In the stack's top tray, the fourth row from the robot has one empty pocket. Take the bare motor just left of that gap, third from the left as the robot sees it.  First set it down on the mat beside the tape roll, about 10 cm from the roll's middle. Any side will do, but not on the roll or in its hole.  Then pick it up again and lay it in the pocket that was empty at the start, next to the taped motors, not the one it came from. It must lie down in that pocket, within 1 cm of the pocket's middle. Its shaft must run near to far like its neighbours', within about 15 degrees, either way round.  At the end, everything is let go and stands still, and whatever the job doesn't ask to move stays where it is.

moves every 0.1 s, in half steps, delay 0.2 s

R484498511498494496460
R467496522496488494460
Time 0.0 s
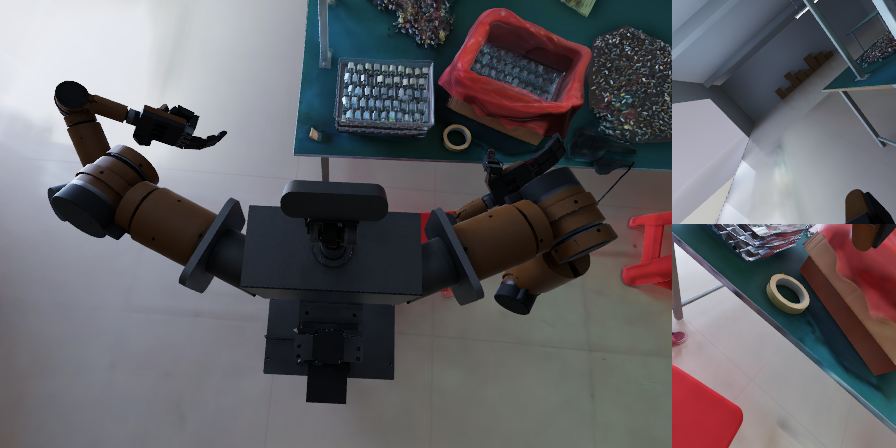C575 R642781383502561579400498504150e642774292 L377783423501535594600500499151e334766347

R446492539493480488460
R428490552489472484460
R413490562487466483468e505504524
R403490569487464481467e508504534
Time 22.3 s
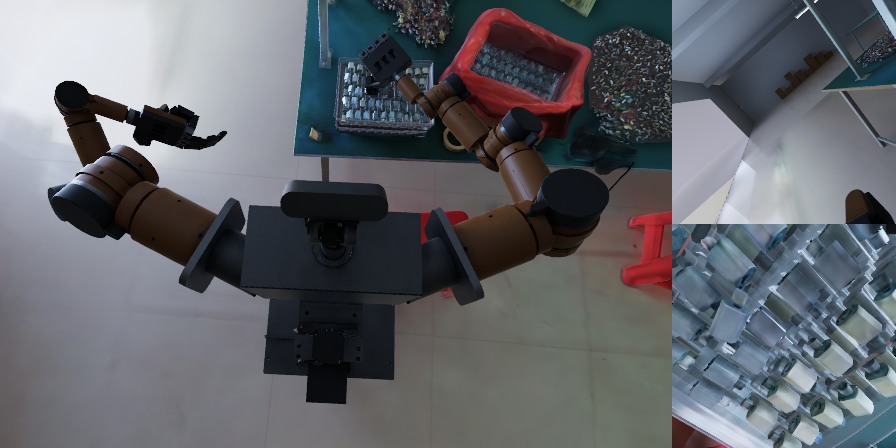C575 R538810477510599512497512401025e619753373 L377783423501535594600500499151e334766347

R500494502
R500486502
R500482502
R500480500
R500474500
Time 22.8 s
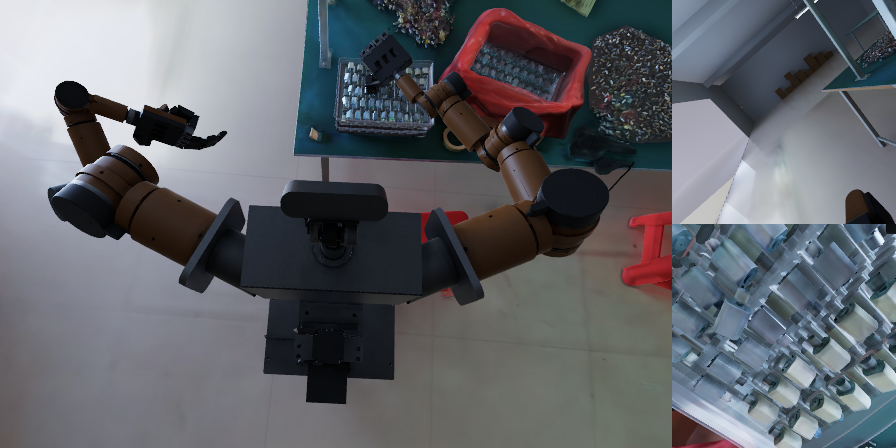C575 R538808477510599512496512401025e620753373 L377783423501535594600500499151e334766347

R500470500
R500470502
R502470502
R502482500
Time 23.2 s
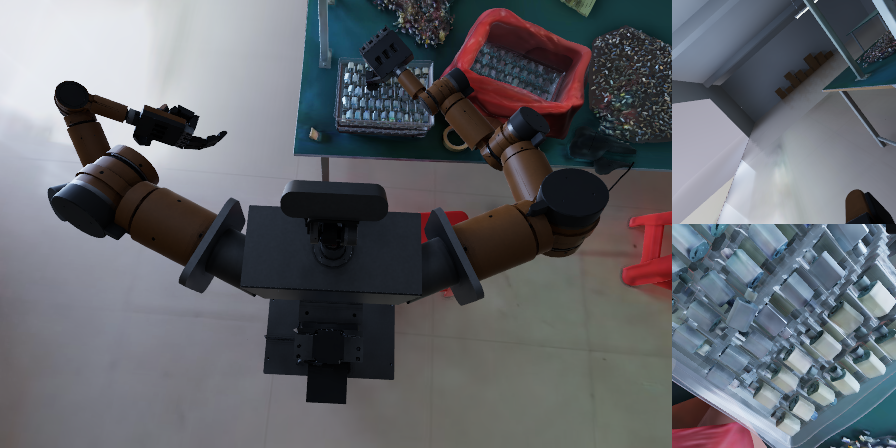C575 R538802477510599512496512401025e622752374 L377783423501535594600500499151e334766347

hold
hold
hold
R508498496500502502500
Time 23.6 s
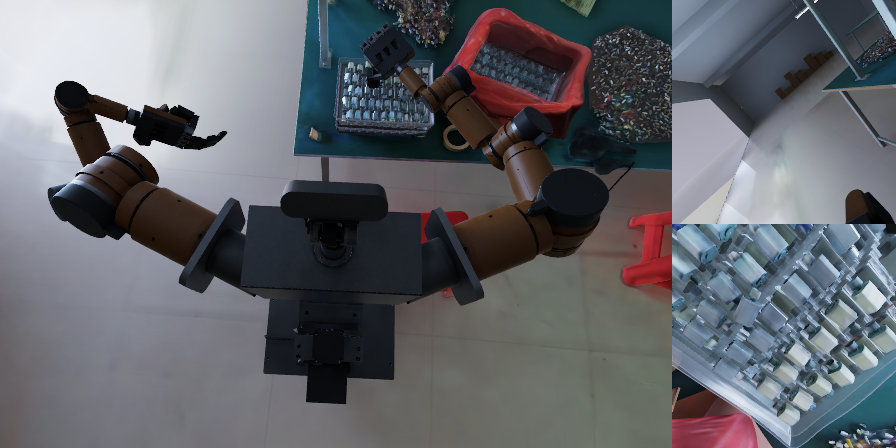C575 R538799477509599512496512401025e624753373 L377783423501535594600500499151e334766347

R517496489502504502500
R527494483502506504500
R535492476500508506500
R547492470500512508500
R552492465502512508500
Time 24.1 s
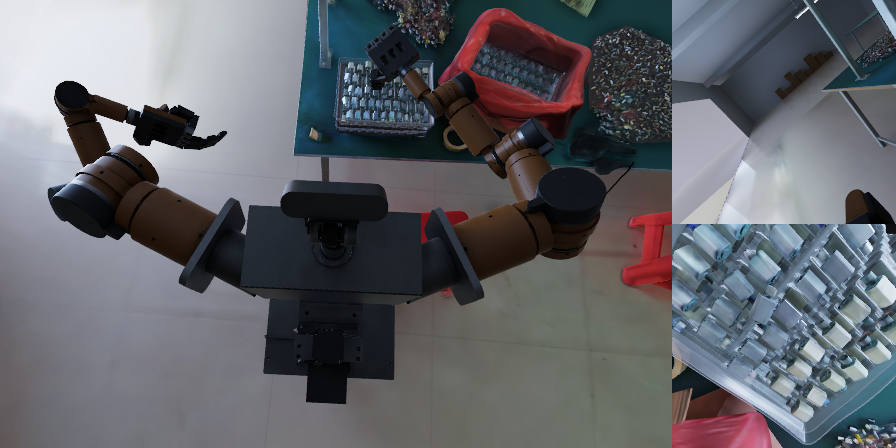C575 R543797475508599513493514401024e626758367 L377783423501535594600500499151e334766347

R562496457502514510500
R572496452504516510500
R576500448502516510500
R578502446502516510500
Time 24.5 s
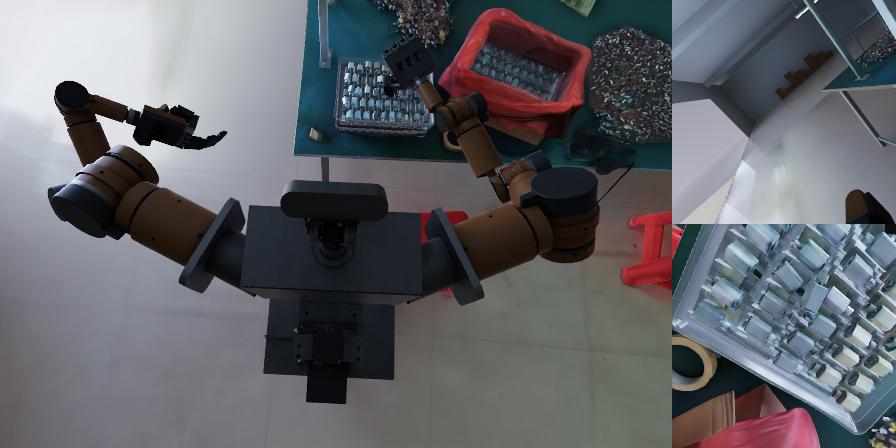C575 R556795466504599516482516403024e630769351 L377783423501535594600500499151e334766347

R578504448504518510500
R578504448504518510500
R578504446502518510500
R578504448502518510500
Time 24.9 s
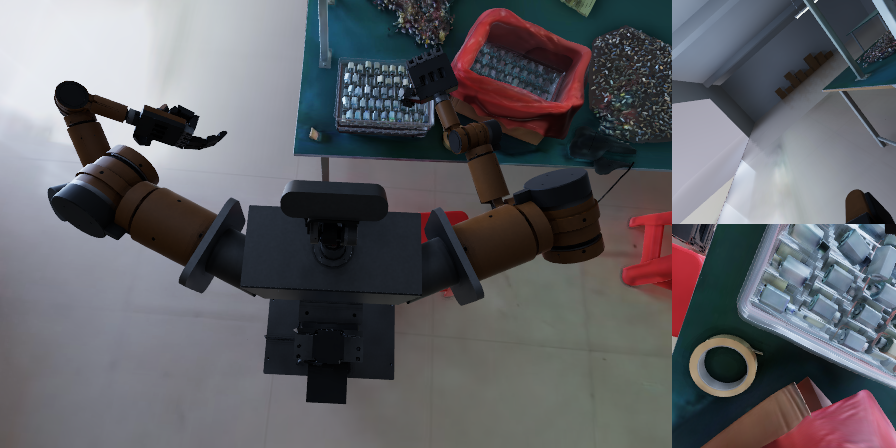C575 R573794455498598519468518407024e633777330 L377783423501535594600500499151e334766347

R578504448502520508500
R578504448502526504500
R576504446500532502500
R576506446498536502500
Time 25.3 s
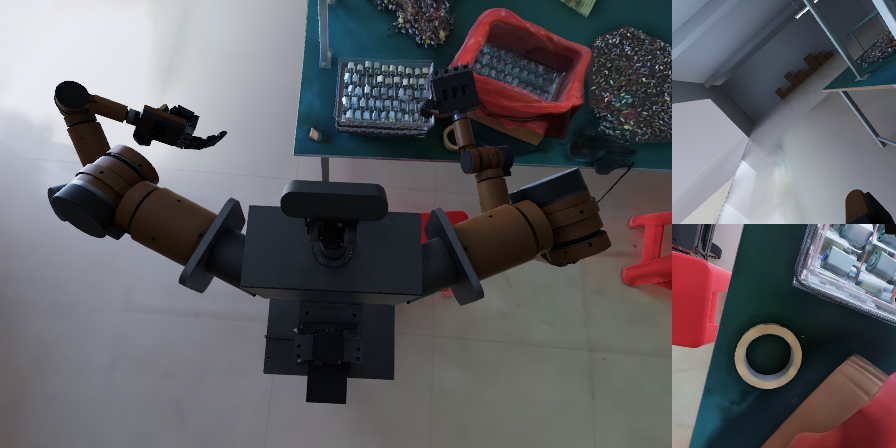C575 R592794443496597523450518415024e629778308 L377783423501535594600500499151e334766347

R576506446498536502500
R574506446496534502500
R574504448496536502500
R576504448498538502500
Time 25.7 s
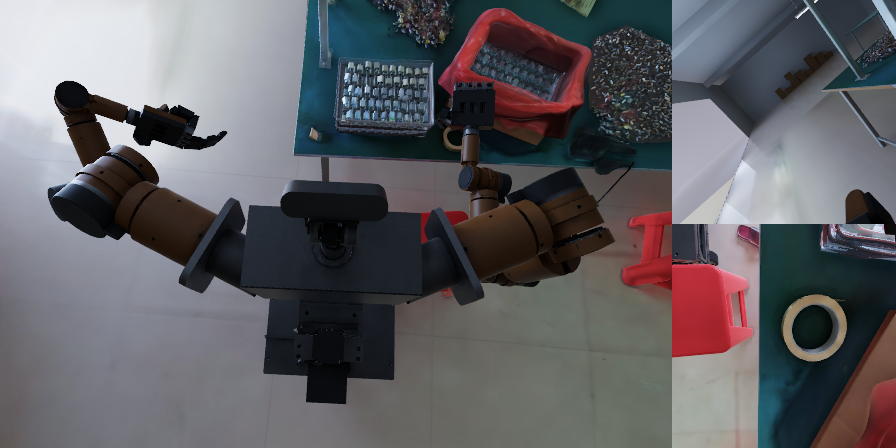C575 R608795433502597523432518429024e614775293 L377783423501535594600500499151e334766347

R574504446498536502500
R575510444498538504500
R566510451498536504500
R566508453498536502500
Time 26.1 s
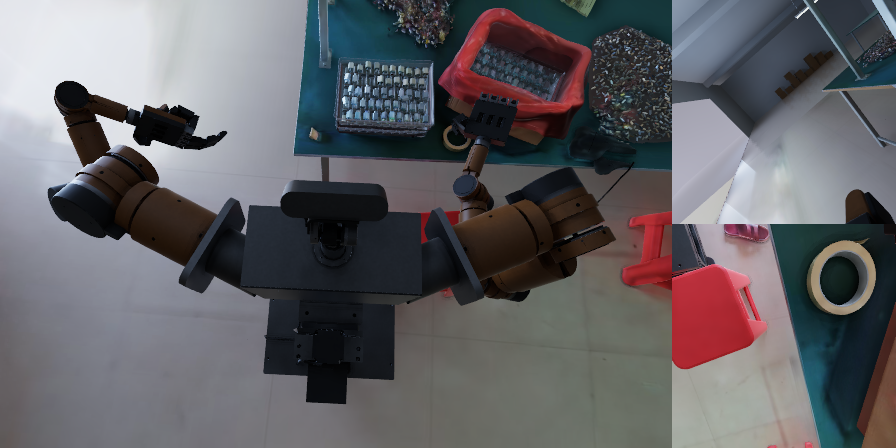C575 R625795421508598520414517452024e606771285 L377783423501535594600500499151e334766347

R550526466500526502500
R535542476500516500500
R521546485500508498500e534514506
R508546496e547516510
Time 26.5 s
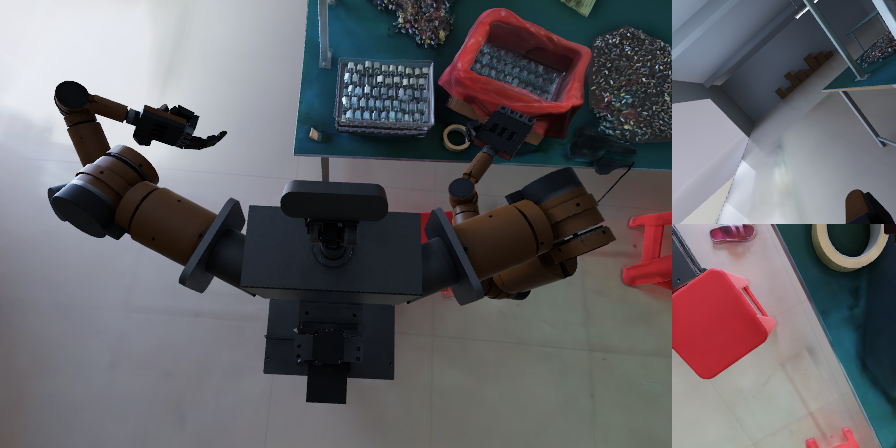C575 R639800411512598517405516475024e608772285 L377783423501535594600500499151e334766347

R502534500
R500524500
R500512500
Re514506505
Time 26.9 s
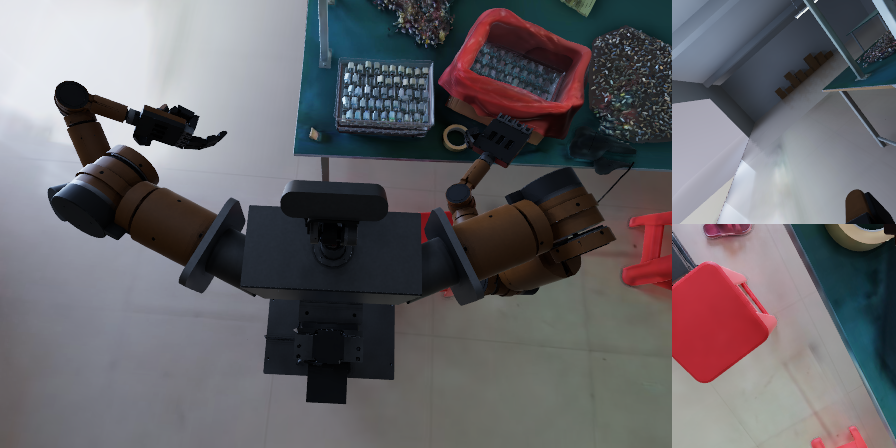C575 R640808411512598517404516475024e613773286 L377783423501535594600500499151e334766347

Re512504505
hold
hold
hold
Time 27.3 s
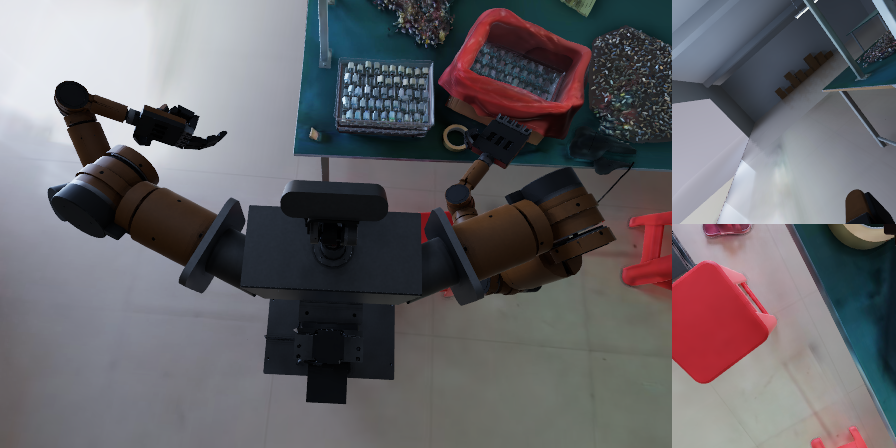C575 R640809411512598517405516475024e615774286 L377783423501535594600500499151e334766347

hold
hold
R504512498498502500500
R506524498
R504538498
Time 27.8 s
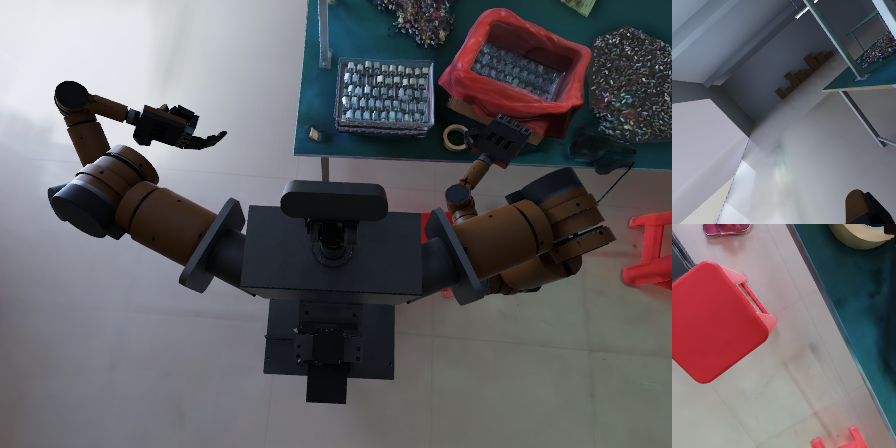C575 R640809410512598516404516475024e615774286 L377783423501535594600500499151e334766347

R504550496e533510512
R504552498e533510516
R500548502
R500536500
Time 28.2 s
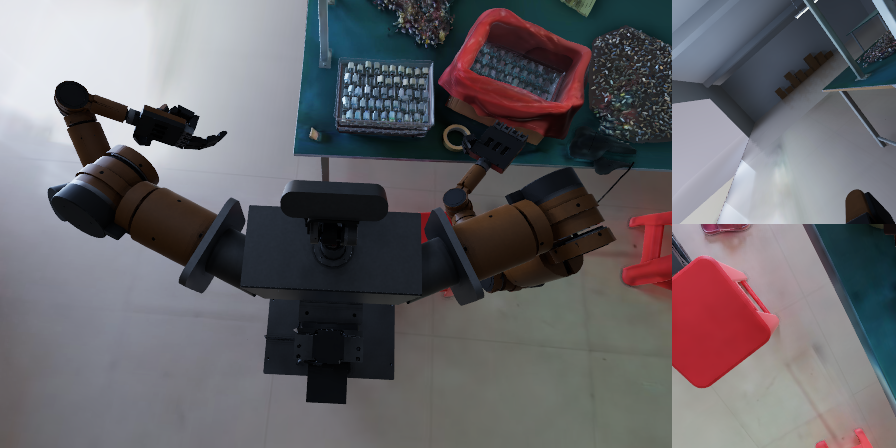C575 R641820410512598516404515476024e619776289 L377783423501535594600500499151e334766347

R502526500
R500520500
R500514500
R500512500e516504509
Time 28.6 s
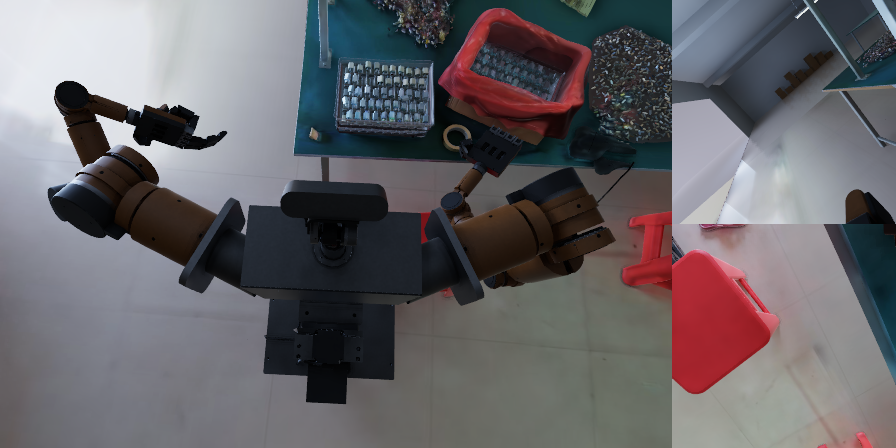C575 R641826410512598516404516476024e621777292 L377783423501535594600500499151e334766347

R500512500e516506509
R500506504
hold
hold
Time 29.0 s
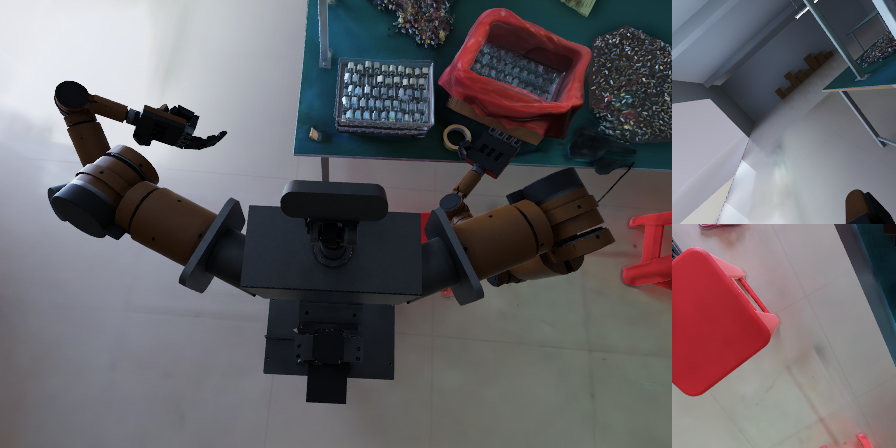C575 R641829410512598516404516476024e622777293 L377783423501535594600500499151e334766347

hold
R500500500500500502517
R500500500500500502517
hold
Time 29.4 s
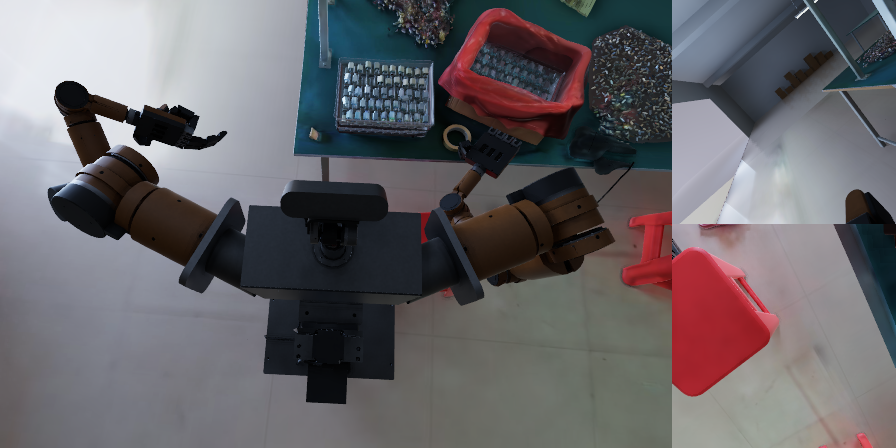C575 R641829410512598516404515476030e623777293 L377783423501535594600500499151e334766347

hold
hold
hold
hold
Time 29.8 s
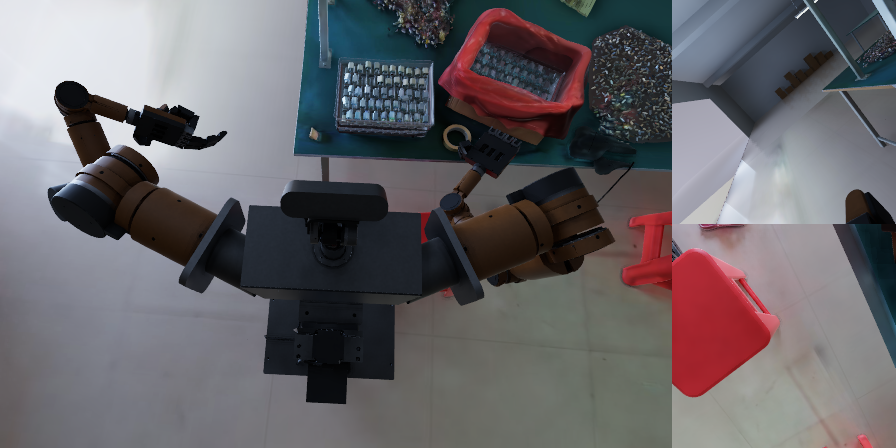C575 R641829410511598516404515476041e623777293 L377783423501535594600500499151e334766347

R500490500
R500480500
R498466498
R498454498
R500462500
R500470500
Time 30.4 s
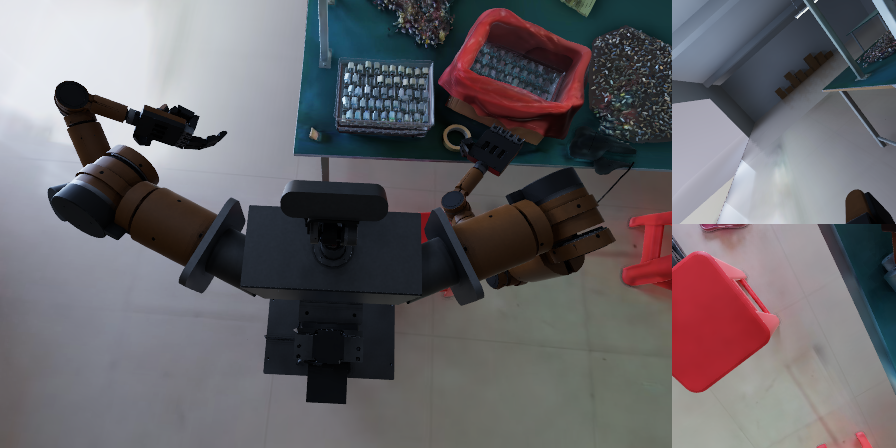C575 R641823410512598516404515476041e622777291 L377783423501535594600500499151e334766347

R500484500e510500498
Re512502501
hold
hold
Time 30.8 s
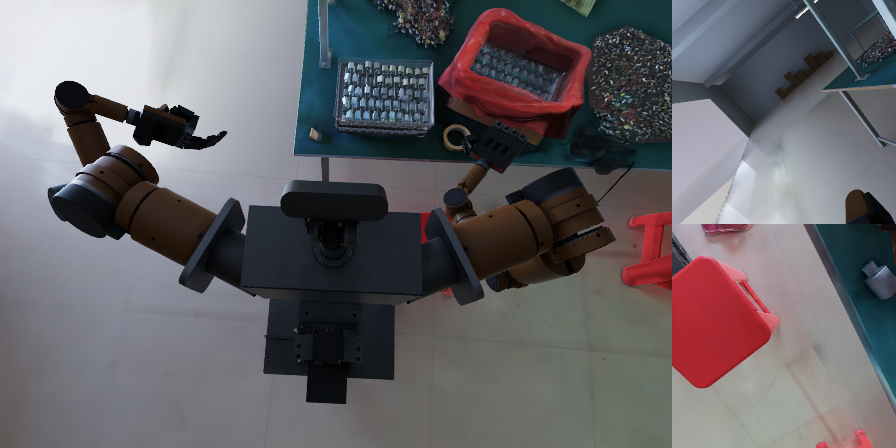C575 R641818410511598516404515476041e622776290 L377783423501535594600500499151e334766347

hold
R500518500496500498500
R500536500494502498500
R500538502
R500536502498500498500
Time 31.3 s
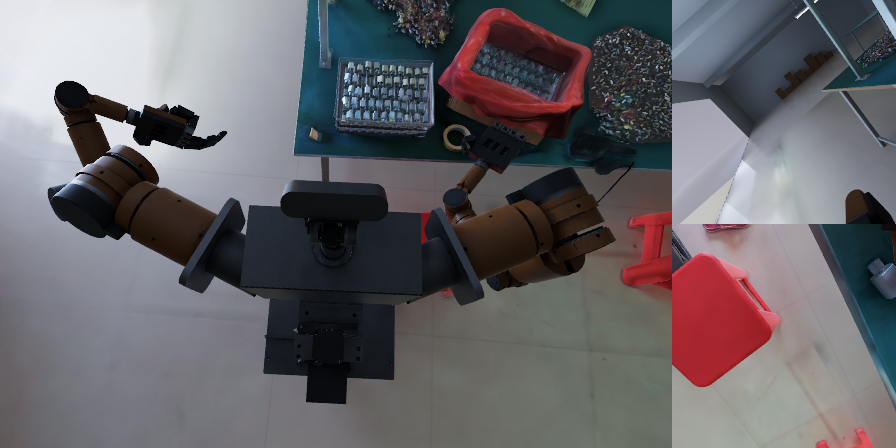C575 R641821410512598514404515476041e623777291 L377783423501535594600500499151e334766347

R502528500
R502520500
R500516500
R500514500
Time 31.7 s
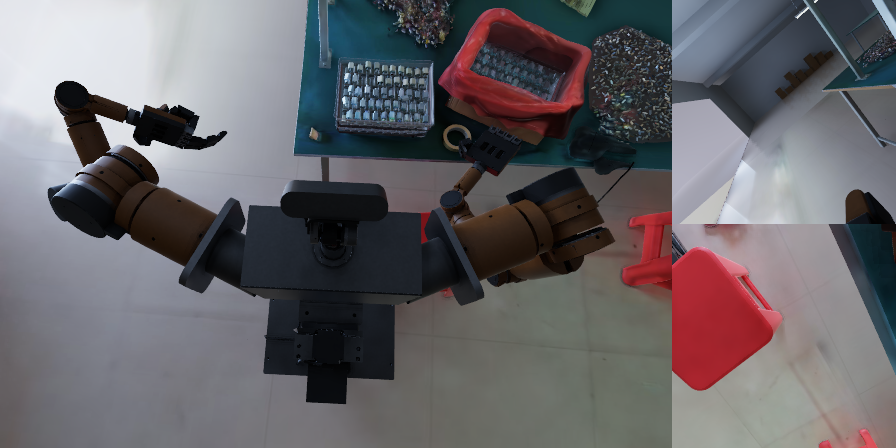C575 R642828410513598512404515476041e623777294 L377783423501535594600500499151e334766347

R500506502
Re508502508
Re510502506
hold
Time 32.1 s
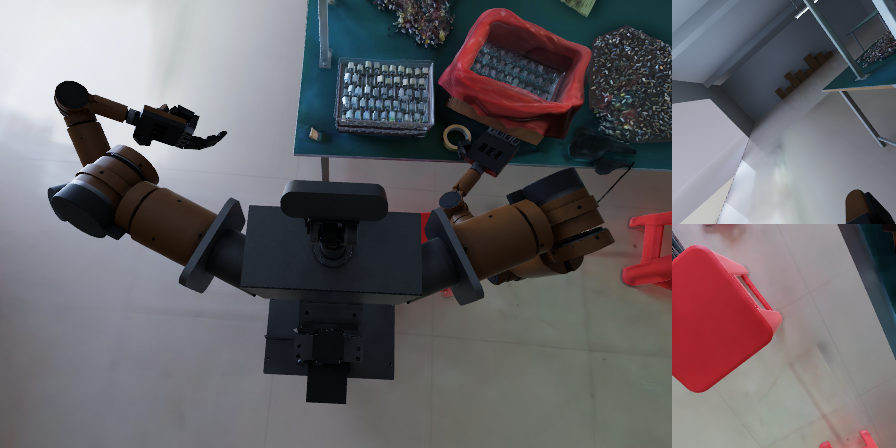C575 R641830410513598512404515476040e623778295 L377783423501535594600500499151e334766347

hold
hold
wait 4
R500500500500500500483
R500500500500500500483
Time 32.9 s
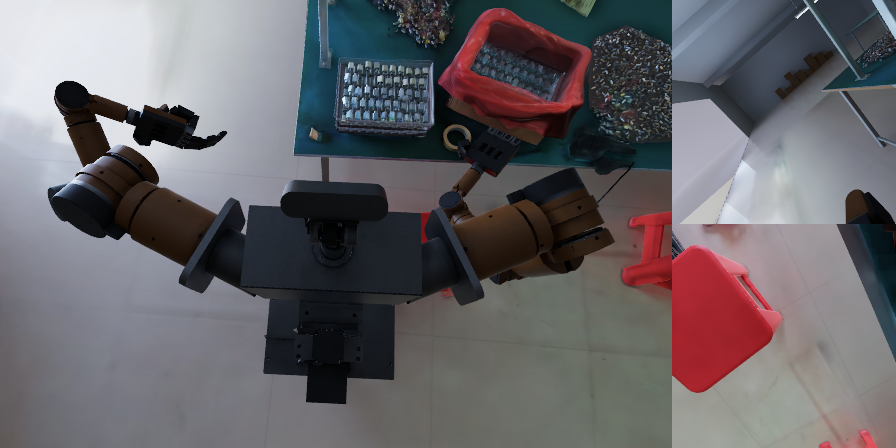C575 R641830410513598512404516476040e624778295 L377783423501535594600500499151e334766347

hold
hold
hold
hold
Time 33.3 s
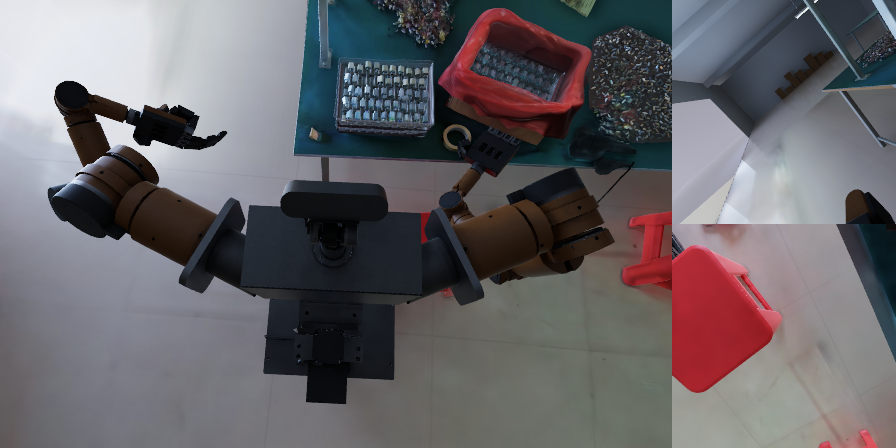C575 R641830410513598512404516476024e624778295 L377783423501535594600500499151e334766347

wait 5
R500494500
R500488500
R500486498
R500484498
R500478500
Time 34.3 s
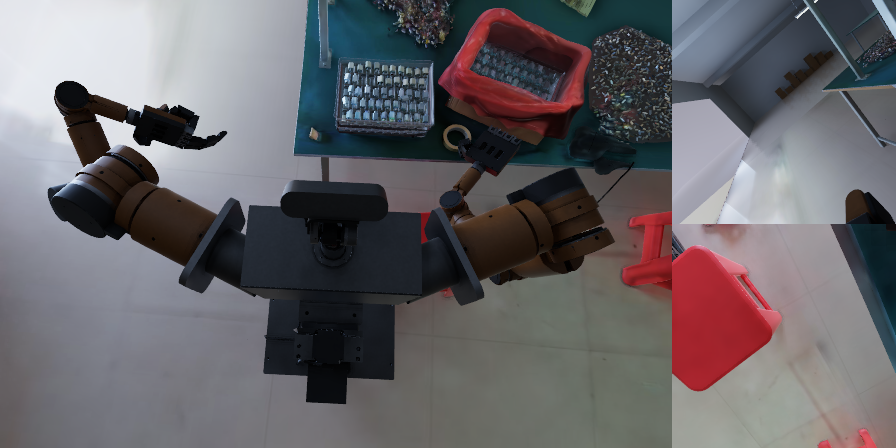C575 R642828410513598512404516476024e624778294 L377783423501535594600500499151e334766347

R500472500
R500466500
R500462500
R500464500
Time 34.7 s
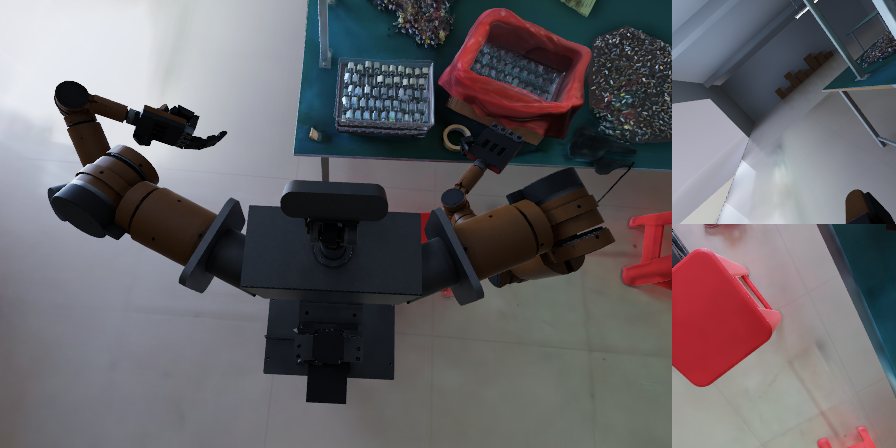C575 R642822410513598512404516476024e624777293 L377783423501535594600500499151e334766347

R500466498e506500498
R498482498e510502502
R498496502
hold
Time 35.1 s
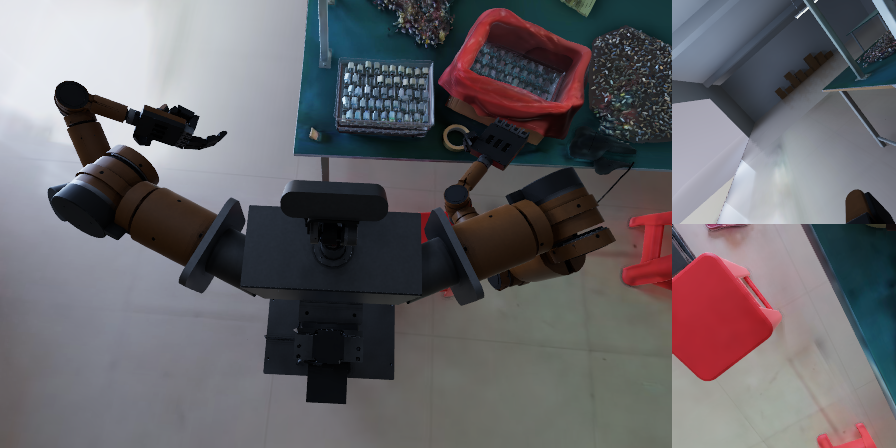C575 R641815410513598512404516476024e624777291 L377783423501535594600500499151e334766347

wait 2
R500488500
R500476500
R500464500
R500454500
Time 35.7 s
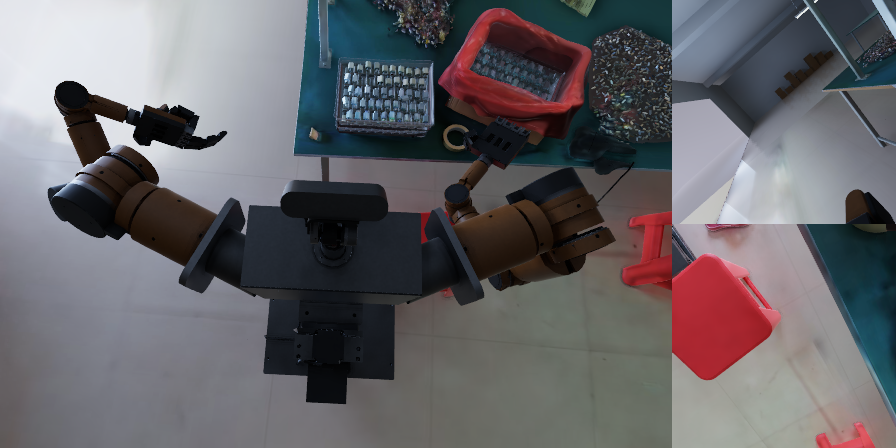C575 R642812410513598512404516476024e624777291 L377783423501535594600500499151e334766347

R494444502
R490438504
R471446517500492500500e497504514
R453456530498482500500e507508520
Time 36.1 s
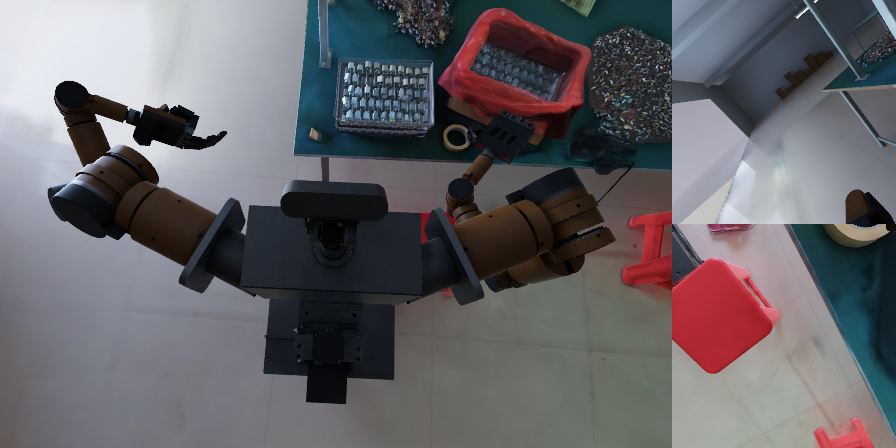C575 R641802410514598512404516476024e622777290 L377783423501535594600500499151e334766347

R438474543500476500500
R428492548500474500500
R426496548498472498500
R424498550498472498500
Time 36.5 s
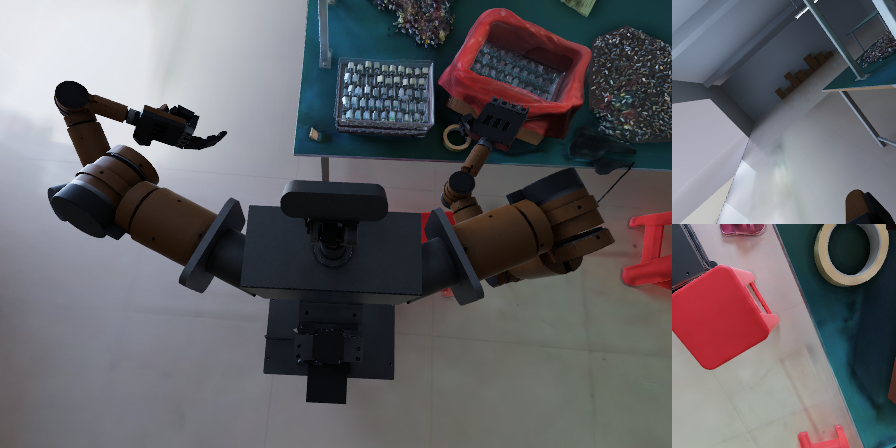C575 R629794418512598513409516462024e621778294 L377783423501535594600500499151e334766347

R424498550500474498500
R424498550500474498500
R424500550498476498500
R424498550498478498500
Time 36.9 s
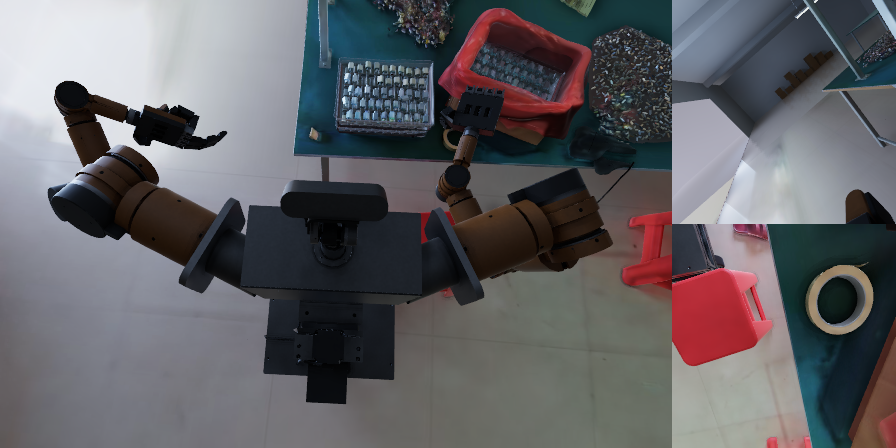C575 R612794429511598514420517443024e620779301 L377783423501535594600500499151e334766347

R424498550498476498500
R424498550500474500500
R424498552500474500500
R426498552500474500500
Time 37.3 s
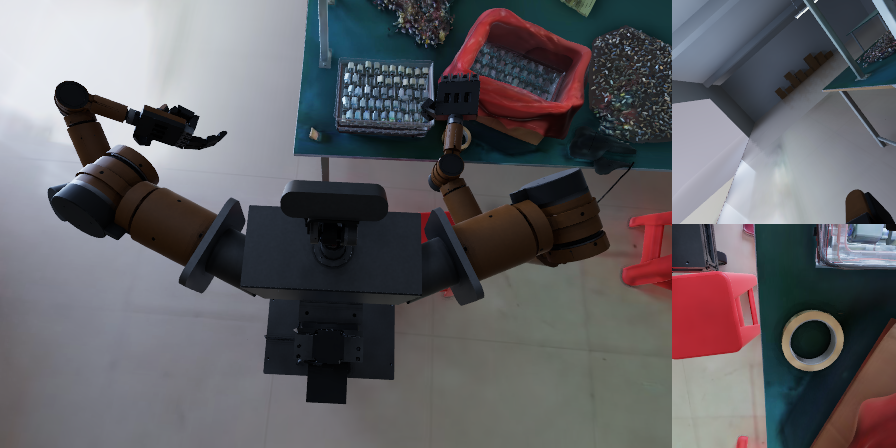C575 R595795440510599514433517428024e617779311 L377783423501535594600500499151e334766347

R426498550500474504500
R426500550500474504500
R428500550500476504500
R434498547500478502500
